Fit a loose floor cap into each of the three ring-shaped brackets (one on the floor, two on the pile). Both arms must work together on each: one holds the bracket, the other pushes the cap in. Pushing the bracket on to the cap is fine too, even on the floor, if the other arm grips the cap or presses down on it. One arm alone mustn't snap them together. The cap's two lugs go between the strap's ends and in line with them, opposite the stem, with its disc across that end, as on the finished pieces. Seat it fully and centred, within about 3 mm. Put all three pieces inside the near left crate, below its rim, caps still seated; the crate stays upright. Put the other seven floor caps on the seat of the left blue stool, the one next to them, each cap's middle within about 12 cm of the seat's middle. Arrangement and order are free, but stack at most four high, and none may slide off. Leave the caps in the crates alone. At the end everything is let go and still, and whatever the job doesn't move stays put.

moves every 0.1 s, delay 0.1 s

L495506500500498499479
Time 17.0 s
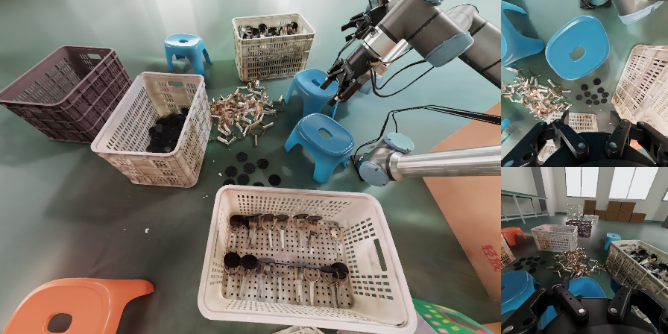C558 R612604506415552504501494600087 L566606389452588495505497400088

L490512501501496497479
L475531501502491494460
L462547502503486490460
L449567498504481487460
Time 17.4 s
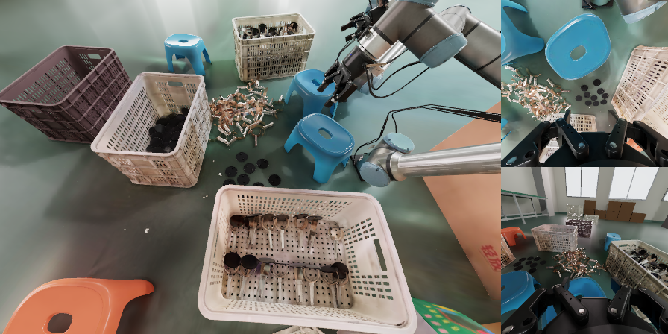C558 R612604506415552504501494600087 L563609389454589494508498400074

L440581494505478485464
L437592486506476484472
L438599479506475484484
L443604470507475485487
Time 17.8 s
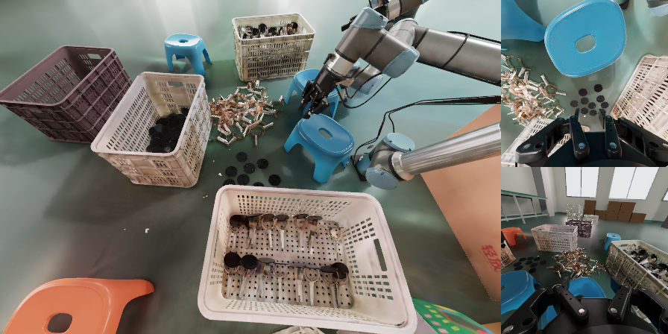C558 R612604506415552504501494600087 L550627389467594491525499403041

L448606463507475485495
L455608457507475486500
L462609452508475486500
L470609448508476487500
